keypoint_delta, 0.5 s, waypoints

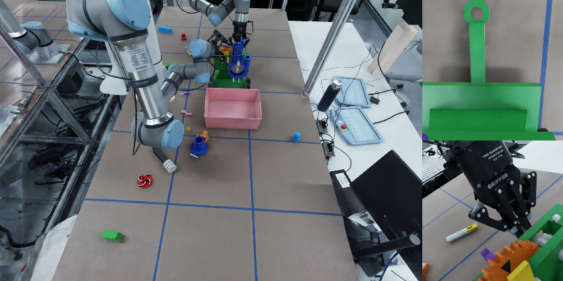R 53 738 1137, 38 55 74, 69 36 -62, 65. L 165 799 1235, -4 96 -27, 100 2 -6, 14. Camera 1012, 0 82 57, 100 0 0

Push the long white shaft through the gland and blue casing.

R499500500505502497498498502 L501500499512500497487500499
